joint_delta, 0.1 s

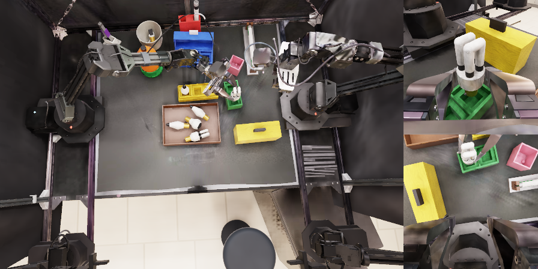R joints -7 -37 31 -1 88 2, 32 -281 253, 2 15 -99, 99 -16 0, 40. L joints 21 45 -11 -89 50 117, 47 -171 97, -59 -74 -33, -78 63 -3, 36. Camera -287 -21 1020, 19 -1 -98, -6 -100 0

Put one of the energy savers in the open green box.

R500500500500500500501 L500523496496500506464
